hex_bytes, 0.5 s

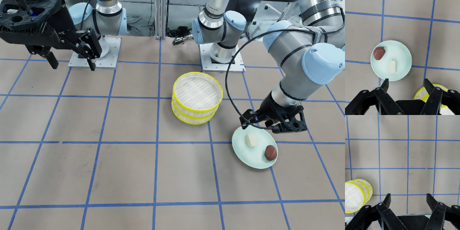R -228 329 319, -4 100 -4, -100 -4 -3, 88. L 332 537 271, 1 100 -1, -99 1 -10, 88. Camera 708, 5 87 50, 100 -6 0

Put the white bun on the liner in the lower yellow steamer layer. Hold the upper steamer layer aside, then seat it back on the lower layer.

8008008008008008000017D66E29AE7F87FC7F9000
